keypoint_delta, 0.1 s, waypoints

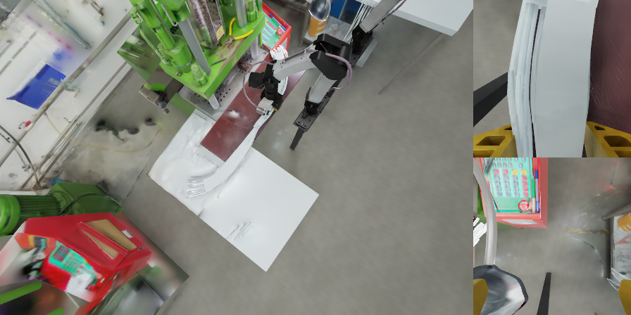R 282 693 947, -37 89 27, 58 -1 81, 94. L 36 983 463, 0 99 -17, -85 9 52, 41. Camera 1076, -14 97 20, 99 14 0

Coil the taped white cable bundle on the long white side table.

R500500500 L491420497513494485443506527
